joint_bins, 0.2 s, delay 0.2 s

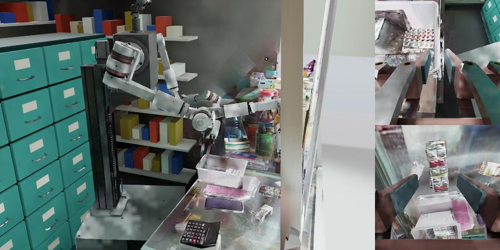R joints 158 -85 -90 -33 3 100 24, 735 -346 138, 1 1 -100, -47 -88 -1, 61. L joints -106 -99 146 -90 -40 78 48, 400 -136 99, -21 -64 -74, -95 31 0, 22. Torso joints 601. Base. Camera 387 -1648 811, -5 94 -34, 100 5 0

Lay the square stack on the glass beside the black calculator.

128 128 128 128 128 128 128 201 128 127 128 129 129 127 128 71 128 128 128 128
